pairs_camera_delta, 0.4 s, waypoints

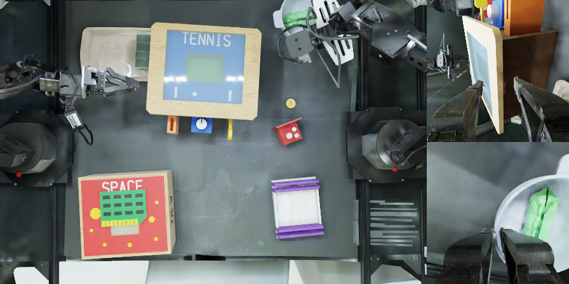R 252 -259 780, -10 -15 98, -39 -90 -18, 3. L -187 -129 732, 93 7 35, -35 0 94, 36. Camera 886, 2 -3 -100

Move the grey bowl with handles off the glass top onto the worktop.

R: position x=+9 y=+4 z=+54 rotation rx=-1.4 ry=+1.0 rz=-1.4 grip=-3 | L: position x=+0 y=+0 z=+0 rotation rx=+0.0 ry=+0.0 rz=+0.1 grip=-1
